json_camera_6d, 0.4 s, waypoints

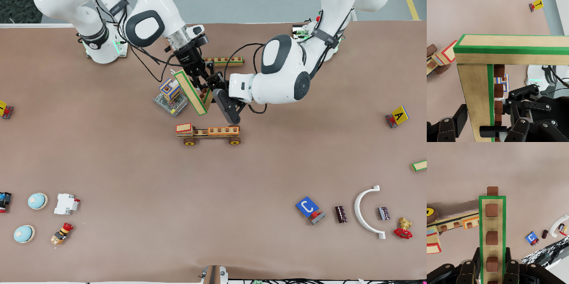R -20 -189 921, 46 73 51, 87 -26 -42, 32. L -15 -171 889, -67 -9 73, -47 -72 -52, 59. Camera 1038, -2 -35 -94
{"right": {"position": [-0.020, -0.189, 0.921], "rotation": [0.176, -0.637, 0.750, 0.868, -0.258, -0.423], "gripper": 0.032}, "left": {"position": [-0.015, -0.171, 0.889], "rotation": [-0.574, 0.691, -0.439, -0.465, -0.717, -0.519], "gripper": 0.059}}

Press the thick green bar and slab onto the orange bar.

{"right": {"position": [-0.012, -0.192, 0.916], "rotation": [0.178, -0.635, 0.751, 0.866, -0.262, -0.427], "gripper": 0.000}, "left": {"position": [-0.015, -0.171, 0.889], "rotation": [-0.575, 0.691, -0.437, -0.468, -0.716, -0.518], "gripper": 0.059}}
